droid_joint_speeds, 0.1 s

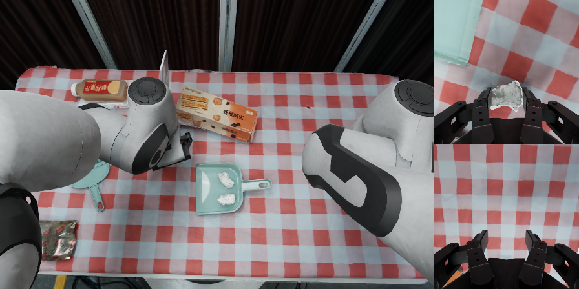R joints -25 -5 15 -149 2 144 29, 429 -329 152, 0 0 -100, -100 -6 0, 55. L joints -15 25 -4 -131 4 156 91, 497 81 32, 0 0 -100, -38 93 0, 41. Camera 176 -57 872, 40 1 -92, 4 -100 1

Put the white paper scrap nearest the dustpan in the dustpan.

[0.00, 0.00, 0.00, 0.00, 0.00, 0.00, 0.00, 0.36, -0.10, -0.26, -0.02, -0.04, -0.03, -0.22, -0.58, 0.99]
